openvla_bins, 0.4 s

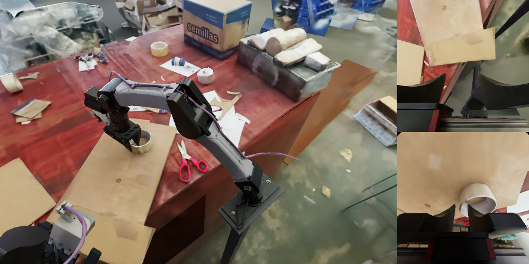R -244 52 796, -13 59 80, 55 -63 55, 33. L -283 286 485, 9 4 100, 90 43 -9, 86. Camera 697, 0 -66 -75

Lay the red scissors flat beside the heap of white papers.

132 117 113 127 129 127 98 128 128 128 128 128 128 255
